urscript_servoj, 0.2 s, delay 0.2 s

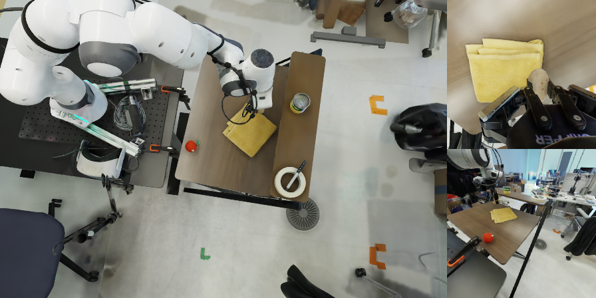R joints 5 47 5 -97 -15 149 52, 679 120 97, 9 -4 -99, 50 86 2, 29. Camera 601 -310 1119, -4 22 -98, 99 16 0
servoj([0.0931, 0.8275, 0.0920, -1.6950, -0.2583, 2.5995, 0.9044])
rq_move(171)

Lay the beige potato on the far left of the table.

servoj([0.1373, 0.9167, 0.1467, -1.5499, -0.3149, 2.5601, 0.7368])
rq_move(254)
